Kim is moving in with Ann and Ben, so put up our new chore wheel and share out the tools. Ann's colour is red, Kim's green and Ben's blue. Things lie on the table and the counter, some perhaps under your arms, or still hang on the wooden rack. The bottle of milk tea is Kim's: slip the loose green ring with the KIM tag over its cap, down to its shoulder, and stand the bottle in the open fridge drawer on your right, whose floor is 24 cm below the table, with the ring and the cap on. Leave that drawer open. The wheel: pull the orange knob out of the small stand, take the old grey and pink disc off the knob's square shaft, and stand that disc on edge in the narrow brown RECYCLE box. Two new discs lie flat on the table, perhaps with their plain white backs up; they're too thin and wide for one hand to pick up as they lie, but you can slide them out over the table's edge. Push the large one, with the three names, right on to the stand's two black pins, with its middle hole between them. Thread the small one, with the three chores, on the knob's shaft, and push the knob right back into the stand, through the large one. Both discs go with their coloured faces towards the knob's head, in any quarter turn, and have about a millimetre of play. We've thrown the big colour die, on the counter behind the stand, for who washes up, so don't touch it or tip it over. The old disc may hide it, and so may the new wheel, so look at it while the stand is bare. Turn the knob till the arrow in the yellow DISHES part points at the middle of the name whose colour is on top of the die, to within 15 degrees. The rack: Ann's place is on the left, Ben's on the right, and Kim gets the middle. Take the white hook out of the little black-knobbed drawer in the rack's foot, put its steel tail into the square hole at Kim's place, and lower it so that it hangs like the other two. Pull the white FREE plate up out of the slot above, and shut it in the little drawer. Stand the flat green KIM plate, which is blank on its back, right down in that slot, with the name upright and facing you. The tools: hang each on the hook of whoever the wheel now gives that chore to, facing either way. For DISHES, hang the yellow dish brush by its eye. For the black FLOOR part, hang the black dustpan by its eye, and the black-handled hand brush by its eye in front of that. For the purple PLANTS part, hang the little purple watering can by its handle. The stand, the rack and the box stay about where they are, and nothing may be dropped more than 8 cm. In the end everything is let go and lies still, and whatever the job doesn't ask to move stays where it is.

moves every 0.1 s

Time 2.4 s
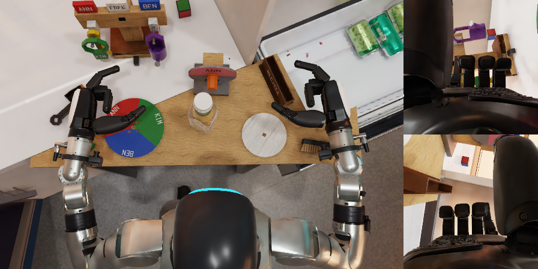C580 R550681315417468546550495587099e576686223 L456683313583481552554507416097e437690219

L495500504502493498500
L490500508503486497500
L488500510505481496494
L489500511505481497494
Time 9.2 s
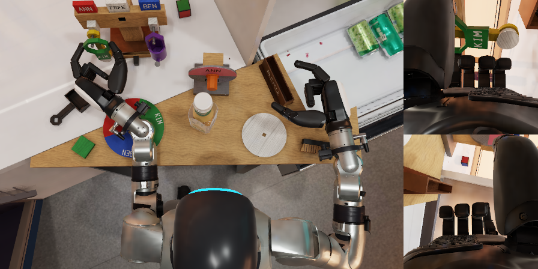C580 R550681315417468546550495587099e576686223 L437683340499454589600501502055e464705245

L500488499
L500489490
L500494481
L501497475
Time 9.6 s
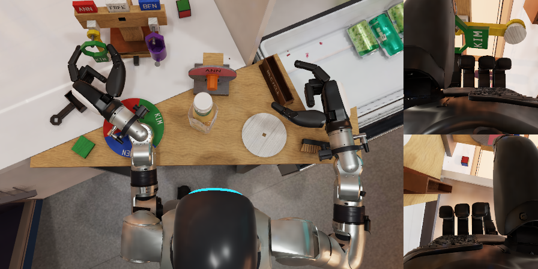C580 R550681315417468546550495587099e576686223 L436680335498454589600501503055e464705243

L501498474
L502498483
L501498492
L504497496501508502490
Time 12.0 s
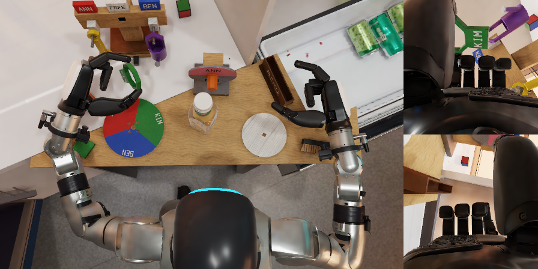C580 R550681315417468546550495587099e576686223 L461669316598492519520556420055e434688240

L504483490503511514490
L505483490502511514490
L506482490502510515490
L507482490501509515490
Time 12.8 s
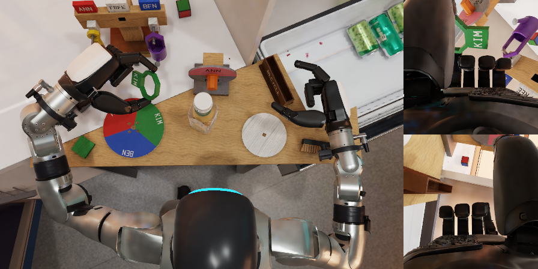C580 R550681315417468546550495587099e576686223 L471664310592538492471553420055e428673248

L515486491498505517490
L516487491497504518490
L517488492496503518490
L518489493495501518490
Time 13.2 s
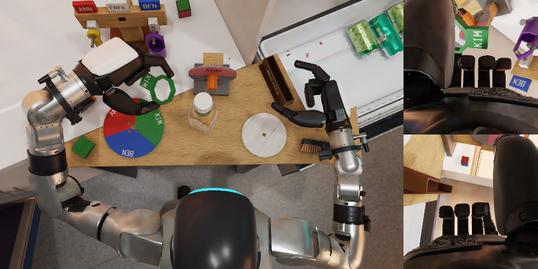C580 R550681315417468546550495587099e576686223 L478661307578561485453541422055e428663252

L519492493494499518490
L520495493492497518490
L521497494491496518490
L521499496490494516490
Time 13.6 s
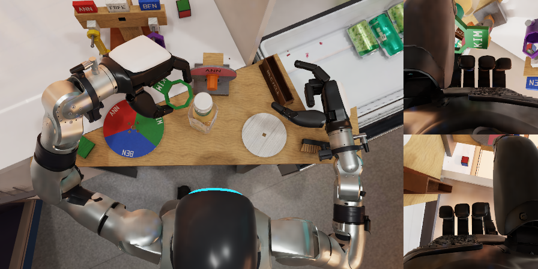C580 R550681315417468546550495587099e576686223 L486660303559578480444523421055e431654259

L520501497489494513490
L515501499490493510490
L512500500492493506490
L509498501494494504490
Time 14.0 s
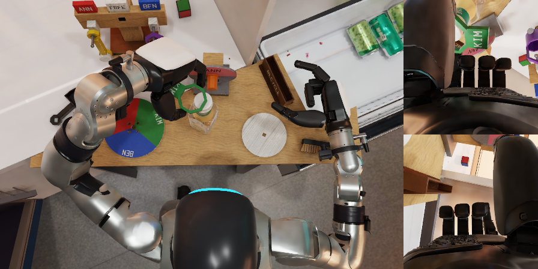C580 R550681315417468546550495587099e576686223 L492661302547585475445506417055e437648266

L508497501495495502490
L508494501496495501490
L507494502496495500490e506488502
L508493502496495499490e506487501
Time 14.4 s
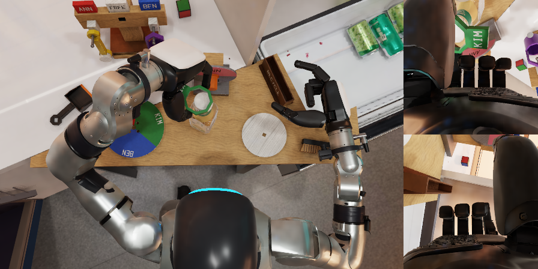C580 R550681315417468546550495587099e576686223 L495662302541587474448499415055e440644268

L508494501495496499490
L507494500496497497490
L505492501498498496490
L502491501499498495490
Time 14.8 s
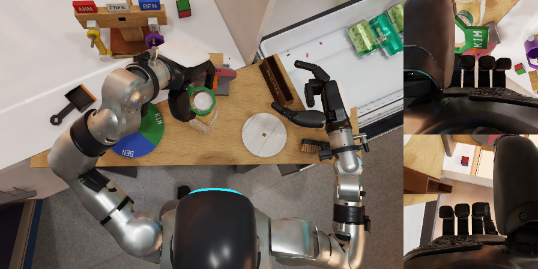C580 R550681315417468546550495587099e576686223 L496663301540587472450495414055e442642269

L502490501500499495490
L502490501500499495490
L502490501500499495490
L502491501500499496490
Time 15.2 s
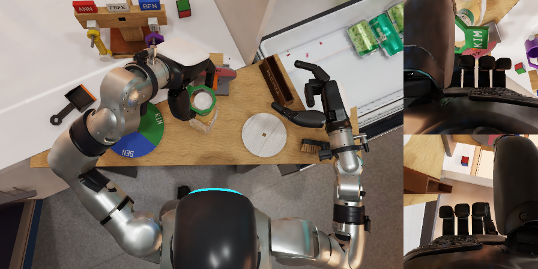C580 R550681315417468546550495587099e576686223 L496662302542587472450496413055e442642269

L502493500500500497490
L501496499
L501498499
hold
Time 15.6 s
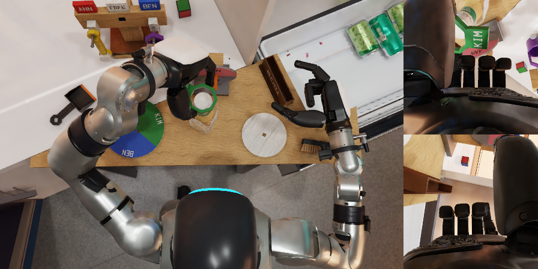C580 R550681315417468546550495587099e576686223 L497661302544586472450497413055e442642269

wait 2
L501502502498503501490
L503505503495505502490
L501504504496504501490
L499504503
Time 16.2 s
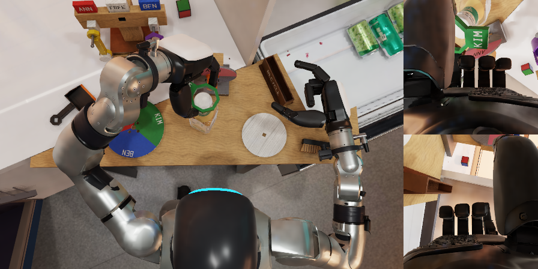C580 R550681315417468546550495587099e576686223 L498661302542585467446494416055e444642270

L498502501
L498502500
L498502501
L498502501
L499502500
L499502500
hold
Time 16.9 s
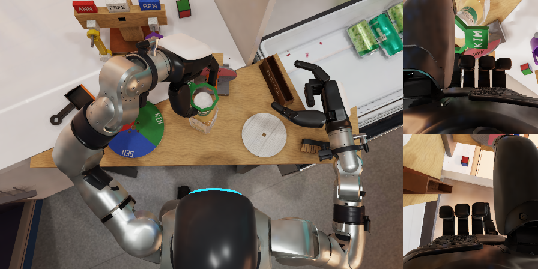C580 R550681315417468546550495587099e576686223 L497661303541585467446493416055e444642270

hold
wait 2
L500507501
L500513501501501500490
L501516501
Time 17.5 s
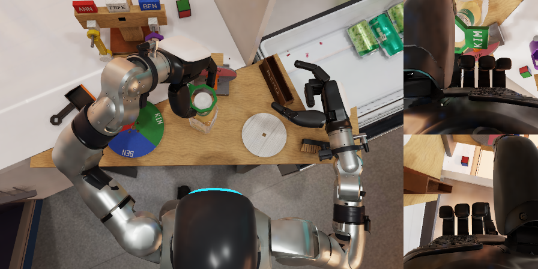C580 R550681315417468546550495587099e576686223 L497665303541585466447492416055e443644270

L502514501
L503517500
L502520501
L502513500
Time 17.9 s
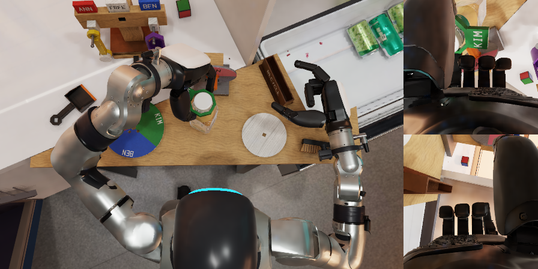C580 R550681315417468546550495587099e576686223 L497673303540585466446492416055e441648269

L503510500
L502509501
L502511501
L502507501
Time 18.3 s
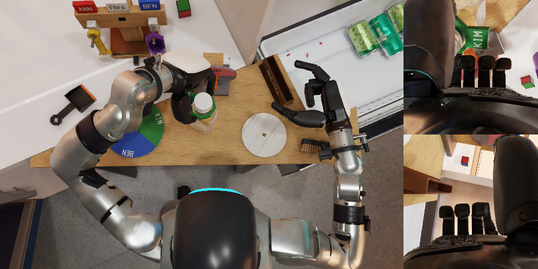C580 R550681315417468546550495587099e576686223 L497678303540585466446492416055e439650269

L502504501
L502503501
L502504502
L501504501
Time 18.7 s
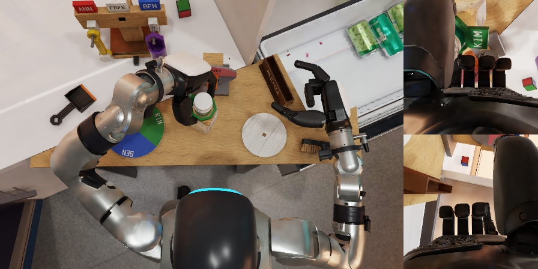C580 R550681315417468546550495587099e576686223 L497681302540585466446492416055e439652268

L501505502
L501502502
L502499502
L501498501
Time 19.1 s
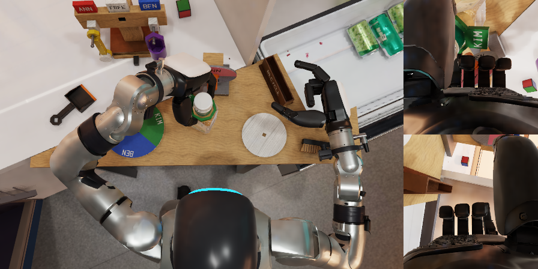C580 R550681315417468546550495587099e576686223 L497682303541585466446492416055e438653268

L501498501
L501498501
L501498501
L500498502
L500498502
L500498501
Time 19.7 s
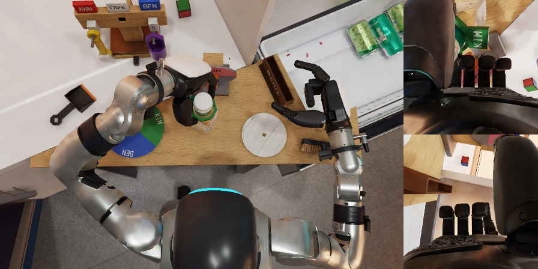C580 R550681315417468546550495587099e576686223 L497682303541585466445493417055e438653268

hold
hold
hold
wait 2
L500500500500500500529
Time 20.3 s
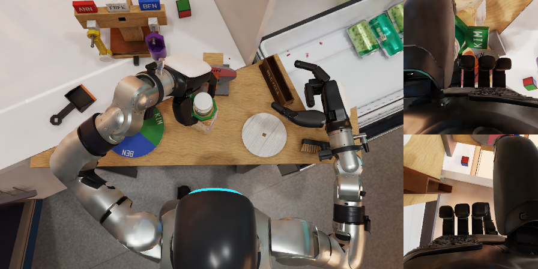C580 R550681315417468546550495587099e576686223 L497682303541585467445494416057e438653268

L500500500500500500529
L500500500500500500517
L500500500500500500506
L500500500500500500505
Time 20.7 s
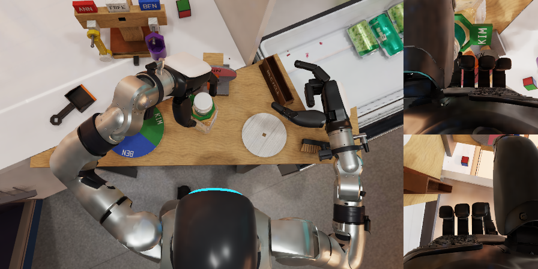C580 R550681315417468546550495587099e576686223 L497682303541585467445494416071e438652268

L500500500500500500505
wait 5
R514498496501502499500 L500489500
R528496491501504497500 L500478500
R532494490502505497500 L500476500
R535491490503505496500 L501476499
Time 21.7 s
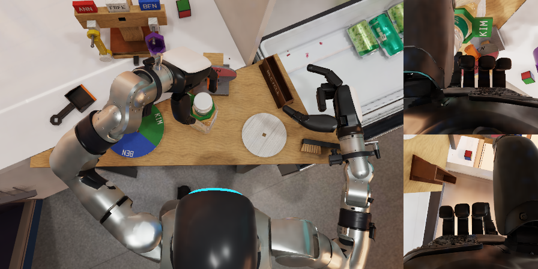C580 R558681312418470549553493585099e576685220 L497675303541586468446495416071e439649269

R537491489503505496500 L501474498
R535493490502505497500 L501476499
R535492490503505497500 L495480502
R537492489503505497500 L488483505498500500500
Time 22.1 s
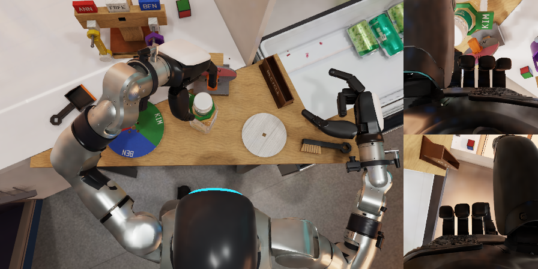C580 R570679309420472552557489581099e577683218 L496667304541585467446494416071e441646269

R535492490503505497500 L487485506
R522494493502504498500 L479493511498501501500
R510496497 L472501515
R503498498 L468504517e496499496
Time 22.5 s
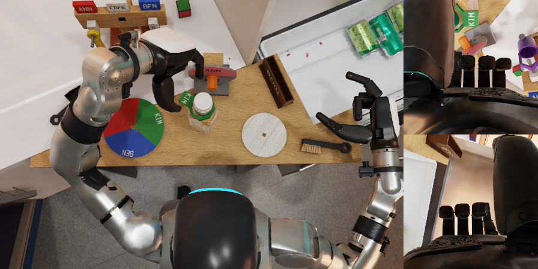C580 R576678307421473555560486579099e577682217 L490664307541585466446493416071e441645269

R502498499 L464507508e489500490
R502498499 L462510498
R502498499 L466509492498503499500
R502499500 L480506493498503499500
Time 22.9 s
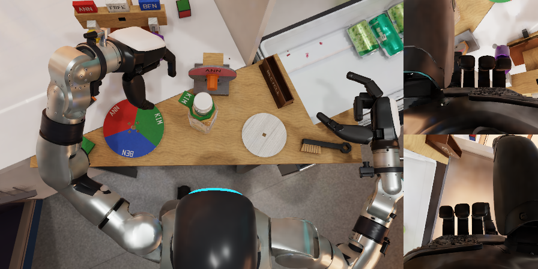C580 R576678307421472555560486579099e577682217 L474668309540585467448492415071e436646264

L486505491499503498500
L488507489
L488508487
L494505488501503498500e490499484
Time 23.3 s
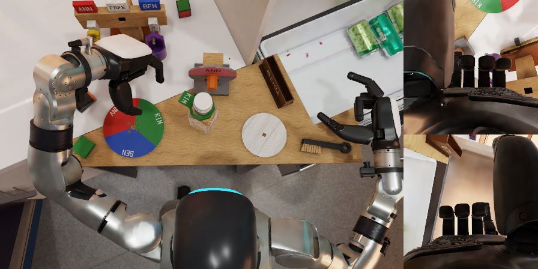C580 R577678307421472555560486579099e577682217 L468670306540585467448492415071e433647260

L496504490501503498500e492497486
L497505491500503498500
L500506493499503498500
L499504493
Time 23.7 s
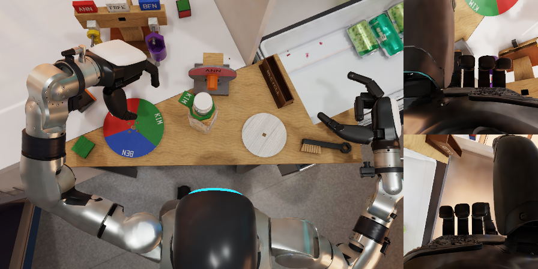C580 R577678307421472555560486579099e577682217 L465672304540586468447493415071e431647256

L498504493
L498504493498502498500
L500503495498502498500
L503502496
